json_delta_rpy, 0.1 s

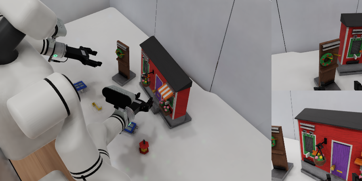R 373 -46 138, 84 38 -38, 42 -91 2, 45. L 342 222 156, 82 -24 -53, -28 -96 0, 62. Camera -104 -627 989, 41 54 -73, 80 -60 0

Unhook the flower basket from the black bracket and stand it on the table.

{"right": {"position": {"x": 4.7, "y": 8.2, "z": -2.8}, "rotation": {"roll": 0.4, "pitch": 0.1, "yaw": 1.2}, "grip": 0.71}}
